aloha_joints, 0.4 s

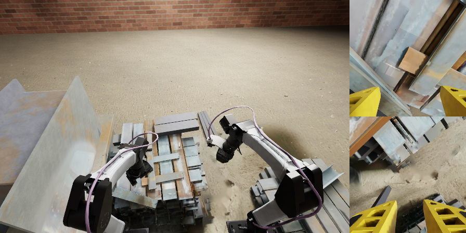R joints 14 88 76 -70 -8 -43, 282 -185 164, 10 18 -98, 85 -53 -1, 29. L joints -16 88 57 -58 0 -53, 244 208 77, 1 -1 -100, 60 -80 2, 64. Camera -110 63 858, 70 -4 -71, -7 -100 -1
[-0.281, 1.532, 0.991, -1.014, 0.007, -0.928, 0.67, 0.244, 1.540, 1.331, -1.219, -0.146, -0.750, 0.30]

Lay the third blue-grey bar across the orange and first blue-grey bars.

[-0.225, 1.338, 0.818, -1.051, 0.006, -1.249, 0.68, 0.244, 1.540, 1.331, -1.219, -0.146, -0.750, 0.30]
